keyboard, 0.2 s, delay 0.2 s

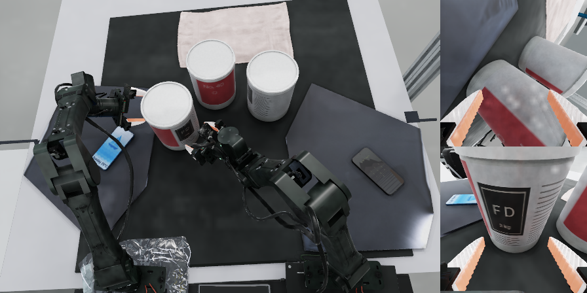R -135 861 386, -74 36 57, 61 0 79, 90. L -316 849 488, 78 57 28, 35 -75 56, 90. Camera 957, -7 92 38, 100 8 0

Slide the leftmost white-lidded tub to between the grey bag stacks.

R> r1
